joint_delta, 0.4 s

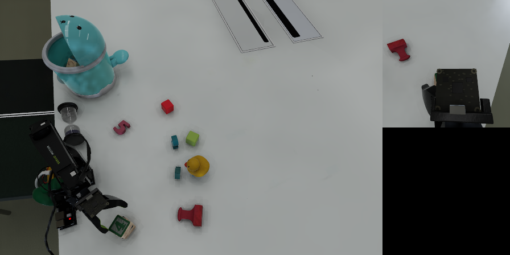R joints 71 -30 44 30 15, 49 -119 76, 23 -67 -70, -85 -49 18, 42. Camera 148 -200 523, 21 43 -88, 94 -34 6

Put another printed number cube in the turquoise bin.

R502623539347502496
